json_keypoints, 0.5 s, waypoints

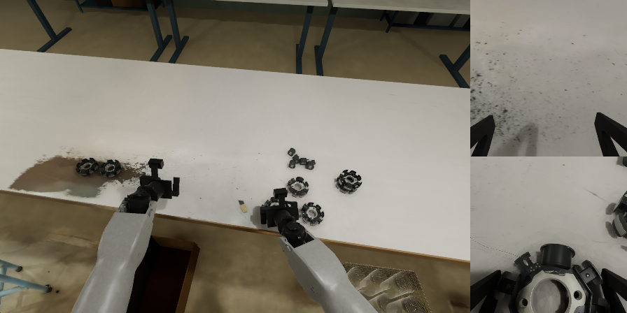R 541 -86 18, 78 12 -62, 15 -99 0, 88. L 612 322 90, 79 -8 -61, -10 -99 1, 89. Base. Head 0 53. Camera 158 58 836, 60 1 -80, 1 -100 -1
{"right": {"points": [448.1, -99.4, 92.2, 533.3, -32.1, 17.8, 549.3, -139.0, 17.9]}, "left": {"points": [517.3, 331.8, 163.8, 606.1, 267.5, 90.7, 617.0, 376.0, 89.8]}, "base": [0.0, 0.0, 0.000], "head": [0.000, 0.917]}

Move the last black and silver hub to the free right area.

{"right": {"points": [448.4, -97.0, 96.3, 533.1, -28.3, 21.9, 549.8, -137.0, 21.8]}, "left": {"points": [517.3, 331.8, 163.9, 606.1, 266.9, 90.8, 617.1, 376.4, 90.0]}}
